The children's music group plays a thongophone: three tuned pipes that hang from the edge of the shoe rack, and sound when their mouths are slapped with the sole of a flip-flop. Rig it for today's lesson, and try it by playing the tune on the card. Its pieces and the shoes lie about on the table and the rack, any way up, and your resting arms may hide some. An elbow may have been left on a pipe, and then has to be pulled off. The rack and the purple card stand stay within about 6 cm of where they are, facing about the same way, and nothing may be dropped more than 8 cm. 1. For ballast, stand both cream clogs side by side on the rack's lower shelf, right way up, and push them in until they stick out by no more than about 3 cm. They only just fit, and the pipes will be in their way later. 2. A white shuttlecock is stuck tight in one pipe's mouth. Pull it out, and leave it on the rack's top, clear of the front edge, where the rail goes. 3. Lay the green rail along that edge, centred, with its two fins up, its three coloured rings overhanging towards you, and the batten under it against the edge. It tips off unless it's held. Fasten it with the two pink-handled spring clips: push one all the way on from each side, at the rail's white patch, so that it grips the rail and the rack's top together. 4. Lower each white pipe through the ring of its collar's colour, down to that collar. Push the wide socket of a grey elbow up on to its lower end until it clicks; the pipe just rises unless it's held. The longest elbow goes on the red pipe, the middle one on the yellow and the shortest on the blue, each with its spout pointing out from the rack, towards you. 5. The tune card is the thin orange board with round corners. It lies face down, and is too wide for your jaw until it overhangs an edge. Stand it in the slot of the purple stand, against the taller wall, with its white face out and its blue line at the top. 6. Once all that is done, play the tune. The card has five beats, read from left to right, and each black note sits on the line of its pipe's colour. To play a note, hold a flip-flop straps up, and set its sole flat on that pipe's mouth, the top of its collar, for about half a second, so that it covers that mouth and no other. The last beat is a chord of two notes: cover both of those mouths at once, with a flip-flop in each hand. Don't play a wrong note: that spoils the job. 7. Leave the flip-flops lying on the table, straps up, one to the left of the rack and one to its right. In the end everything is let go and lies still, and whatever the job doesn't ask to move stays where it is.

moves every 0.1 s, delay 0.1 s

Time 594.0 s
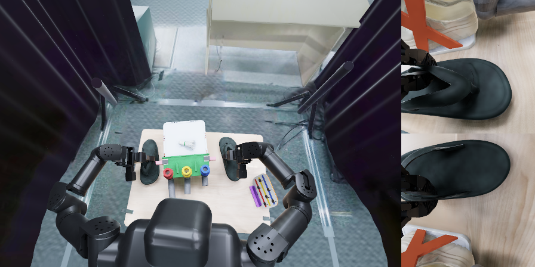C563 R535794358470592524405473486006e589702283 L427795355548585522413548506007e369712278

R499502499 L499506501
R499502499 L499503501
R499502499 L499502501
R499502499 L499502500
R499502500 L498502500
R499501500 L498502501
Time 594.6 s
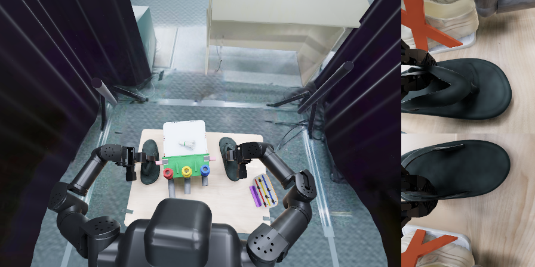C563 R535794358470592524405473487006e589702283 L427796355549585522413549506007e369712278

R499501499 L498501501
L498502500
L499502500
hold
L498501500
L498501500
L499501501
L499501501
R500500500500500500524 L498502500500500501524
R500500500500500500524 L498501500500500501524
R500500500500500500519 L499501500500500501520
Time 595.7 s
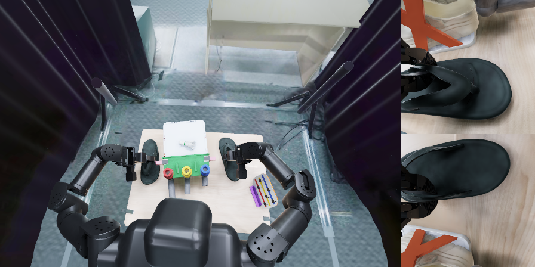C563 R535794358470592524405473487015e589702283 L427796355548585522413548506015e369712278

R500499501500500500508 L499501501500500500509
hold
L498502500
L498502499
L498502499
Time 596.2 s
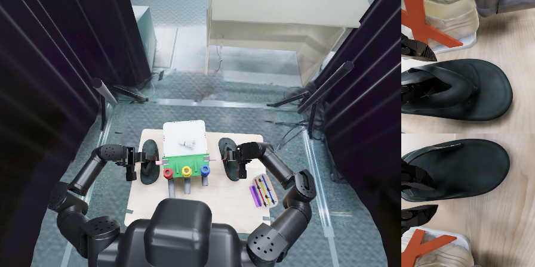C563 R535794358470592524405473487029e589702283 L427796355549585522413549506029e369712278

R503491498 L491491497
R506482496 L485479494
R509475496 L479467495
R508473496 L479462496
R511466497 L476454498
R514460497 L475447499
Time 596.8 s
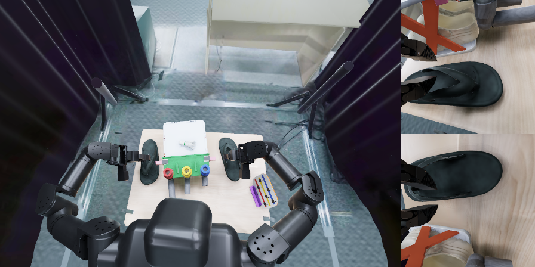C563 R538785355470593523405472487029e593698280 L420782352549585521413549505029e363705275

R512466500 L483466502
R508479500 L494489502
R505486499 L499501499
R505488500
R504490501 L499502499
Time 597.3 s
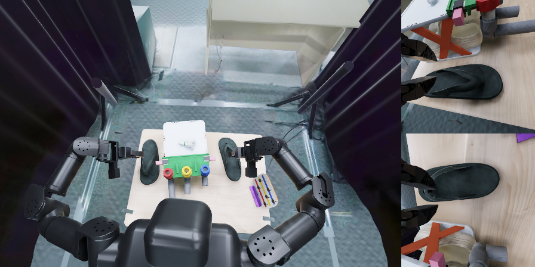C563 R542773354470592524405473487029e597693278 L415771352548585522413548506029e359699273

R503492500 L499502499
R503492500
R503492500
R503492500
R503494500
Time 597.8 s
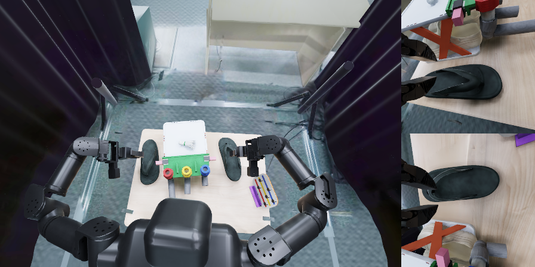C563 R543769354470592524405473487029e598691277 L415771352548585522413548506029e359699273

R502496501
R501498501
hold
hold
hold
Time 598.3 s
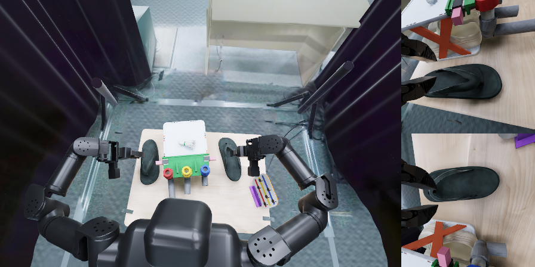C563 R544768354470592524405473487029e599691277 L415771352548585522413548506029e359699273

hold
hold
hold
hold
hold
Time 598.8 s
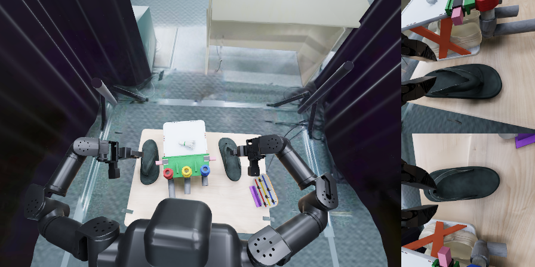C563 R544768354470592524405473487029e599691277 L415771352548585522413548506029e359699273

hold
hold
hold
hold
hold
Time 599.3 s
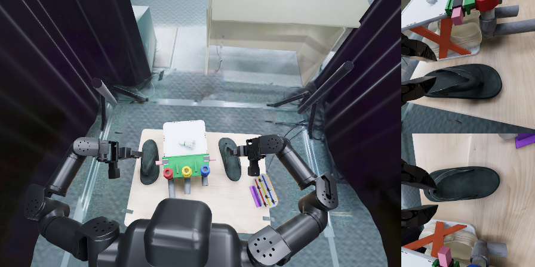C563 R544768354470592524405473487029e599691277 L415771352548585522413548506029e359699273

done
